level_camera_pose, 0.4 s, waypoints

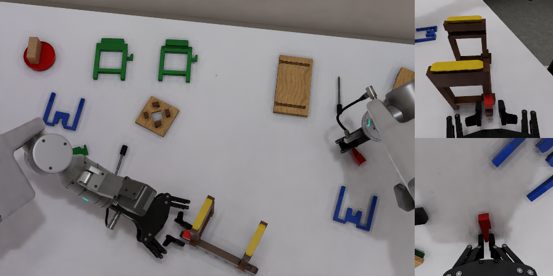R 266 983 342, -8 98 16, -89 0 -45, 6. L -43 947 166, 78 50 -38, -44 0 -90, 23. Camera 993, 0 94 34, 100 0 0
R566746336492598516411500455006 L489737291578550462456500410023

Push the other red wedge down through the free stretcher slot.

R567738335481596520404486474000 L482730297579549464460497408024
